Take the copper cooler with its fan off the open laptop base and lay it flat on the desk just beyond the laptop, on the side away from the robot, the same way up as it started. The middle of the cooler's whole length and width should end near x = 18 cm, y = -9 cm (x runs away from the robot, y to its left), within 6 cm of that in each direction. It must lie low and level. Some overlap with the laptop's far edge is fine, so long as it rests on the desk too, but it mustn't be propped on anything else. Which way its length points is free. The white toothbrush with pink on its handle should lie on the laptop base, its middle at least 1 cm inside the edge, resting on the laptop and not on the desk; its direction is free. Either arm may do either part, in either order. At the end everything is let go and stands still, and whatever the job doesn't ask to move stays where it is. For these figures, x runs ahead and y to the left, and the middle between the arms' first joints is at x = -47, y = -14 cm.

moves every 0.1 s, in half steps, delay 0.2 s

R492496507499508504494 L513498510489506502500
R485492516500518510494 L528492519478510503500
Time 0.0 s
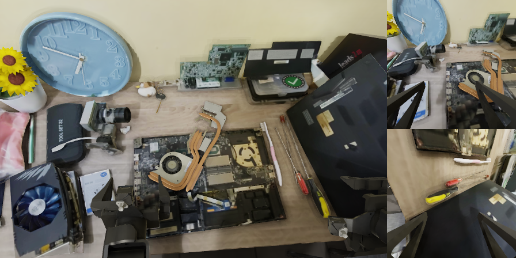C563 R594630274496583555493444583099e656599203 L477630285493536593600503507099e475626165

R464490525497526520485 L546472542472518507500
R458486536498534526489 L558462556466522509500
R462486544501538526483 L560464560464524511495
R464490541498538526490 L561478558463524510495
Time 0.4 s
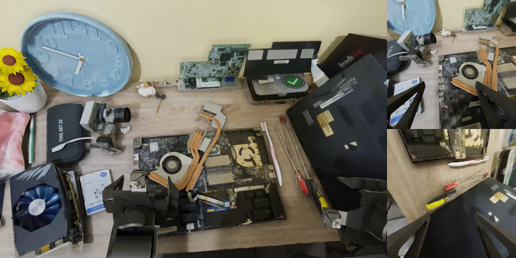C563 R589629277497584554513446583081e651604204 L485631288501561579600506495099e473626176

R464496538496538525484e448528523 L558506553456522509495
R466498542496538525490e448524526 L560514553454522508500
R466504539496534522484 L563518552454522505500
R459512534496534525490 L572524551454524505500
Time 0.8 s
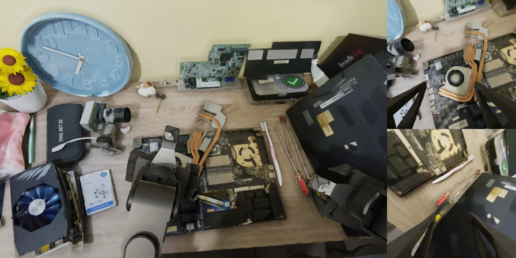C563 R583627284498584554545453576059e639612207 L495630297506583556597509477093e473622200

R466512535496536525489 L567532548455522506500
R476512535495538524495 L559534544458520506500
R479516534495538524492e443520510 L525532534466516515495
R474516535496538525495e442516511 L487528528477508520495e461422578
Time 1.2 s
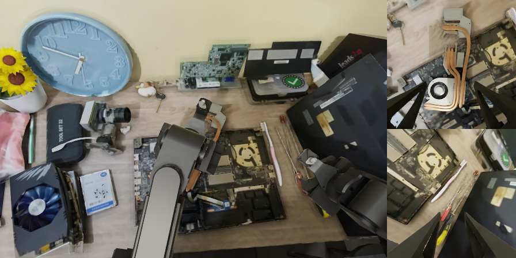C563 R576629290496585552569464563043e627617209 L513634305516595526591496458093e472611221

R478518536496536522491 L499520512485504506500
R472520534496536525494 L498512503495502506500
R478522536496538525491 L498504503
R478524536494536525495 Le482478514
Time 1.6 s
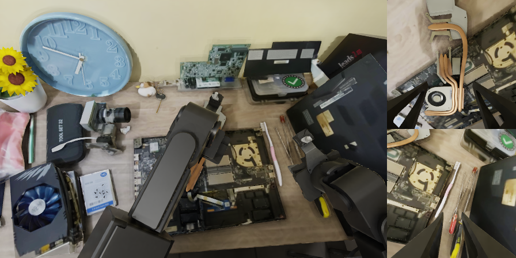C563 R570633297496586551590481539030e613621210 L512638308508599515589500455088e465599234

R482524534494534521493 Le478472516
R483524532496532519500 L486494509502502507500
R485522524495524516495 L495494506
R491518518496518512500
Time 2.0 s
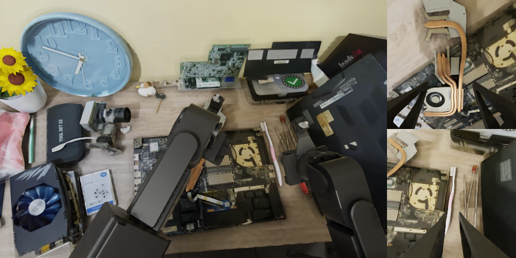C563 R566638302494587550598496518021e602623211 L512638308507599515589500455088e464597235

R499508514499510504500e494496511 Le483478512
R501502508e504496508 Le483478512
R502498507 L490498503
R504500505
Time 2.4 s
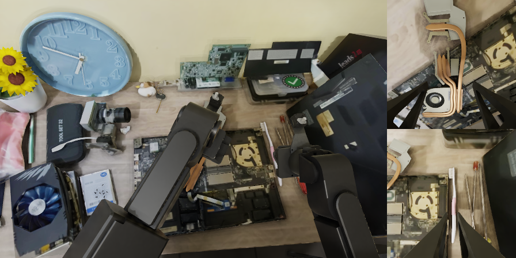C563 R565639304494587549599500511020e598623212 L512638308508599515589500455088e463596236

R504500505
R505500504
R505500504
R505500504
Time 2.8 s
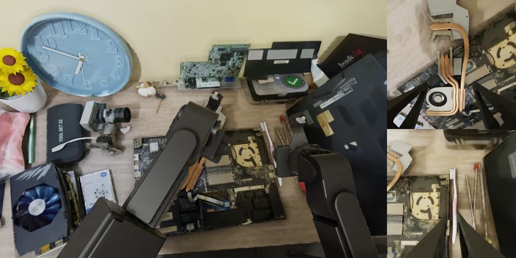C563 R565639304494587549599500512020e598622212 L512638308508599515589500455088e462595236

R506500502
hold
hold
hold
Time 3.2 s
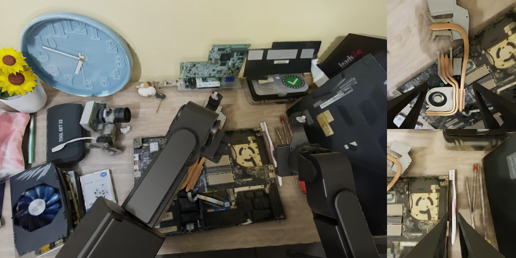C563 R565639304495587550599500511020e599622212 L512638308508599515589500455088e461595237

hold
R506514499 L500514500
R508524499500502500500 L500524500
R512532494 L495534496
R507526490 L498526493e491488506
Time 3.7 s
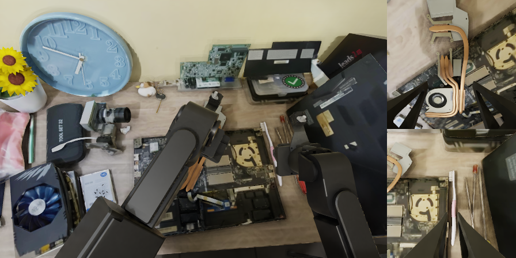C563 R566640305494586551599500511020e599622212 L512638309508598517589500455088e461594237

R507526490e516500495 L500526490e490486507
R506524495e518500499 L491520498
R506524495 L495516504
R501518496 L497514500
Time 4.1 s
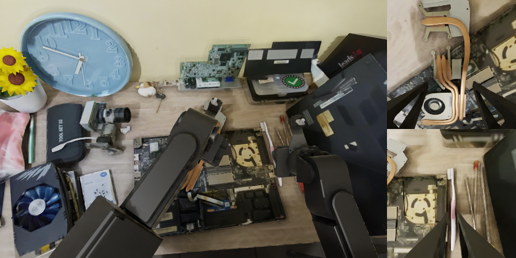C563 R567643305495586551599500511020e601622212 L512643308508598516589500455088e460593237

R495520494 L500516497e496488509
R498522493 L502518497e496486509
R497522490 L493514500
R497518490 L493510500
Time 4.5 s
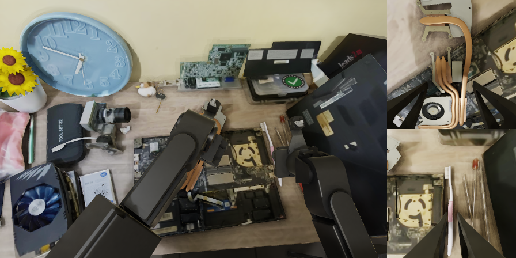C563 R567645305495586551599499510020e602622212 L512645308508598515589500454088e460592238

R496512492e508500499 L497506500
R496508492e508500499 L498504499
R501506496 L498504499
R504504498
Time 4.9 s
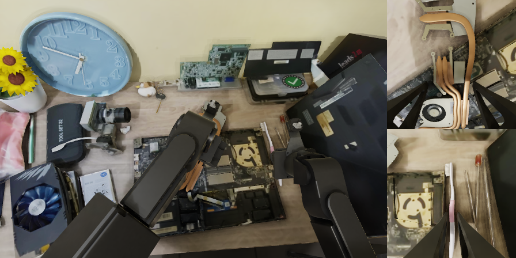C563 R566647304495586550599500511020e602622212 L511646308508598515589500455088e460591239

R501504498
R500504497
R500504497
hold
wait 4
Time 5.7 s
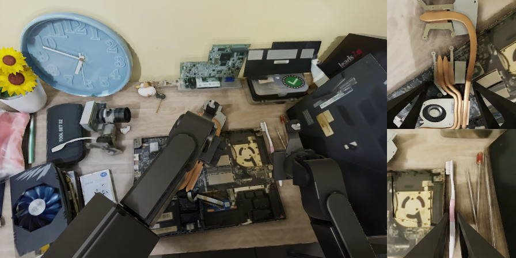C563 R567647304495587550599500511020e603622212 L511646308508599515589500455088e460591239

R500500500502500501481 L501502498500500500460
R500500500502500501481 L501502498500500500460
R501500498500500500492 L501502498500500500460
R501500498499500502492 L501502498500500500460
R500500500500500500492 L501500498500500500460
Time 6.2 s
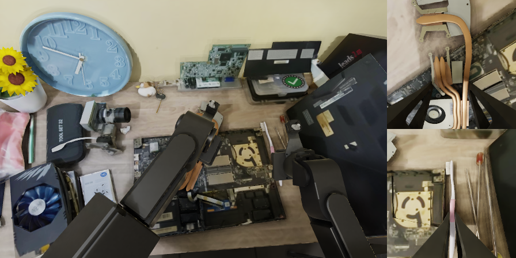C563 R566647304495586550599500511009e603622212 L511646308508599515589500455067e460591239

L501502498500500500460
R500492500 L501498498
R500484500 L500496500
R496460492 L502492501
R491440488 L502490501
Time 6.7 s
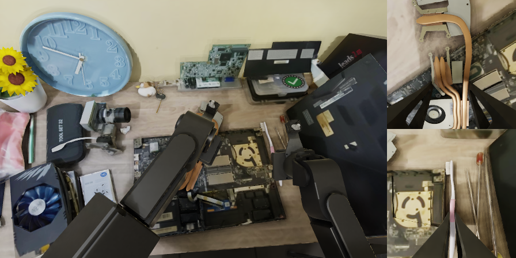C563 R566647303495587548599500511009e603622211 L511646308508599515589500455067e459591239

R472446471506500502492 L503486500e489478512
R454468451506498502492 L502480501e485472514
R437490430502494504492e484514461 L499476502
R426492429502494504492e479514462 L503472502
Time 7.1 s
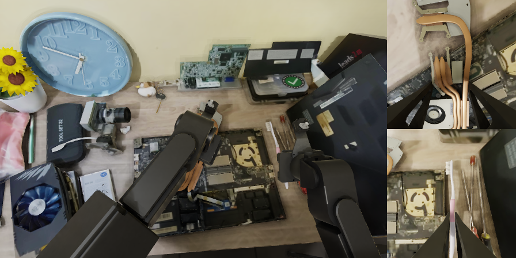C563 R565641296497587548600499508009e602624208 L511646308507599514590500456067e459590239

R438494449505494504492 L505466506
R447506460504496505492 L504464508e486472515
R464512478 L504464511e485466516
R474508491 L499464514507504500490
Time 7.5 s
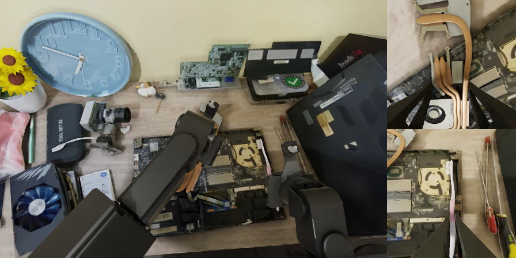C563 R558644286496587549600499509009e601626202 L511645306508599512590498457067e458588240

R480502500e503498510 L504472508
R480502500e506496512 L505476506
R484500501 L505480506e493478510
R495502504 L504480505e493478510
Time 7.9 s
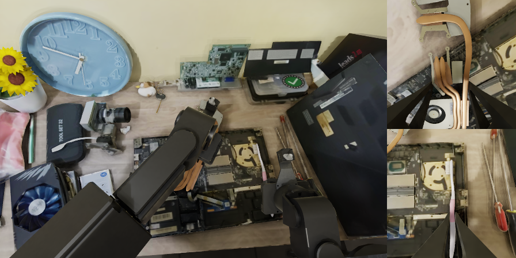C563 R555645285495587550600501509009e600626200 L511642307507599514590500456067e456584242

R495502504 L498478509506502502490
R496502502 L503478510
R496502502 L504484508
R496502502 L501490506
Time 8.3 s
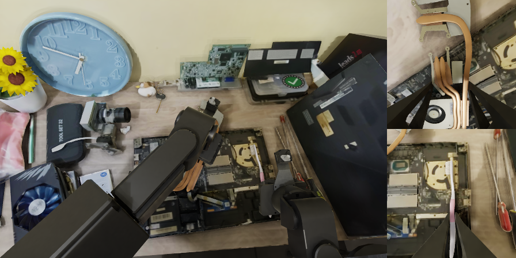C563 R555645285495587550600501510009e600626200 L511641307508599514590499456067e456583243

L500494503
hold
hold
hold
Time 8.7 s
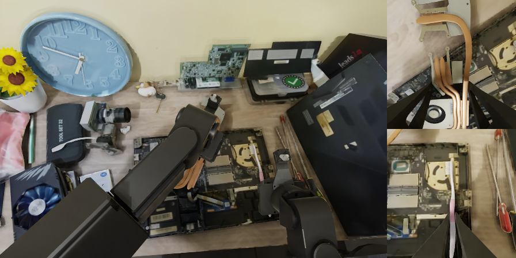C563 R555645285495587550599500510009e600626201 L511640308508598515590500456067e455582243

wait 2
R500500500500498500520 L501496498500506500490
R500500500500500500520 L501492498500510500490
R502492501500500500520 L500490503502522501490
R503480502502502501506 L504490505502530501490e491464516
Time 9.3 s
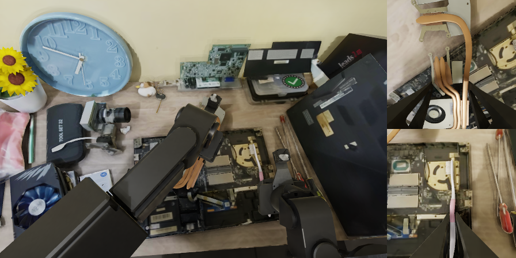C563 R554645285494587549599500512028e600626201 L512639308509598515587500450067e455580244

R506454499503502502510 L502494511503536502490e494458521
R509430494504502501508e512494517 L491498518505544506490
R538416479516500502515e541498488 L492506524501540506490
R568416463525498504511 L495510526501538506490
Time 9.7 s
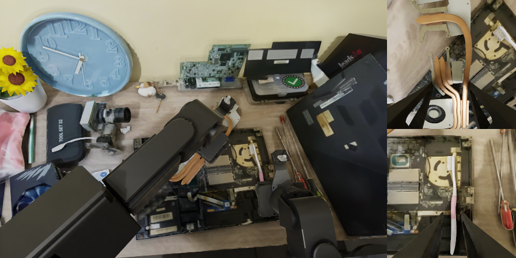C563 R555642282495589545599500510038e603626200 L515636309514598515569501427067e454574247

R584438445522502504514 L502510531502538504490
R584454441519502504509 L517506530502540504490
R564454461518502503508 L524506541504540505490
R553456472516502502500 L529508552504540505490
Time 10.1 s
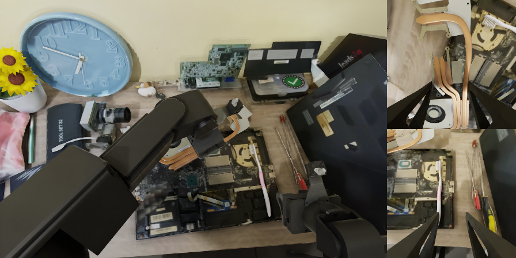C563 R569632273494582556599499512057e615625192 L517636314518598512537504407067e461566253

R526468489510502503500 L526514555502538507490
R515478494506502502500 L524518555502536507490
R507482500 L510534543500518507490
R507482500 L501546536498500509490
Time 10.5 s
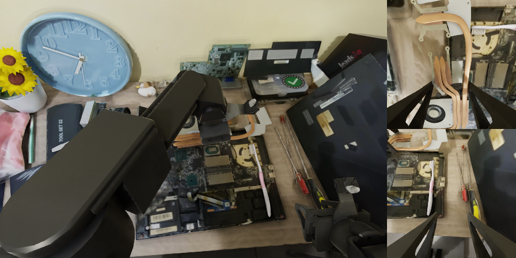C563 R573630270494580559599499512059e620624187 L525638321522597509506508401067e478560259

R507484500 L487544518497494508490
R507484500 L480532510498490509490
R506488499 L477520508500490507490
R503494500 L480520500498494503490
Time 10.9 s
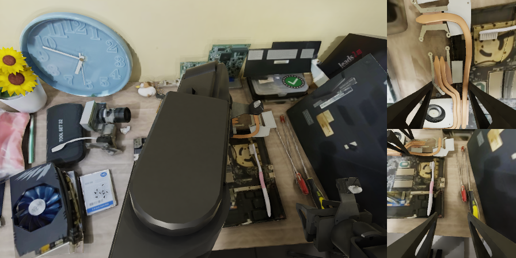C563 R574628271494579560599500511059e620624187 L528643325520598508503508400067e501556262

Re490504493 L482520497496496505490
Re490504493 L489518494
L491516496
R493498500 L492516494
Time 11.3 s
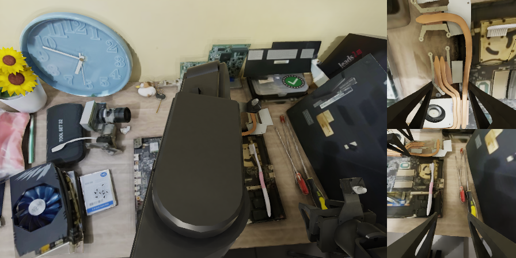C563 R575628270494579561599499511059e620624186 L527643326520598510505509401067e504556262

R493498500 L494514495
R493498500 L499512494
R496498499 L504508495
L504504498
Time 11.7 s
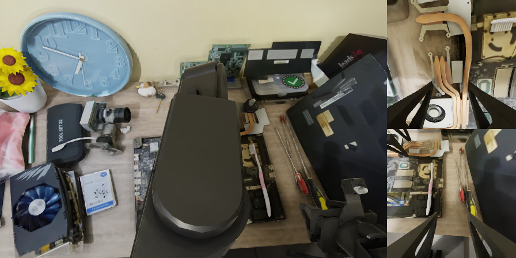C563 R575628270494579561599499511059e620625186 L525645326519598509506508401067e504556262

L504500501
L504500501
hold
hold
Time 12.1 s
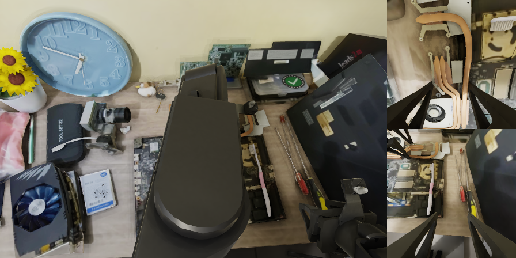C563 R574627270494579561599500511059e620625186 L525645326519598509506508401067e504557262

hold
L500500500500500500514
L500500500500500500508
L500500500500500500508
hold
